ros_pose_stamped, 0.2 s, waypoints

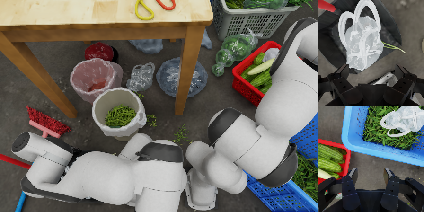R 334 -498 464, 0 0 -100, -83 56 0, 49. L -2 449 221, -1 -15 -99, 86 -51 6, 85. Camera -174 43 1146, 48 3 -88, 5 -100 0
right_pose: {position: {x: 0.3340, y: -0.4984, z: 0.4644}, orientation: {x: 0.468, y: -0.884, z: 0.002, w: 0.000}}
right_gripper: {position: 0.0495}
left_pose: {position: {x: -0.0025, y: 0.4493, z: 0.2211}, orientation: {x: 0.868, y: 0.492, z: -0.042, w: 0.060}}
left_gripper: {position: 0.0849}

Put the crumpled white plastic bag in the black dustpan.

right_pose: {position: {x: 0.3341, y: -0.4984, z: 0.4644}, orientation: {x: 0.468, y: -0.884, z: 0.002, w: 0.000}}
left_pose: {position: {x: -0.0064, y: 0.4501, z: 0.2203}, orientation: {x: 0.865, y: 0.496, z: -0.051, w: 0.052}}
left_gripper: {position: 0.0850}
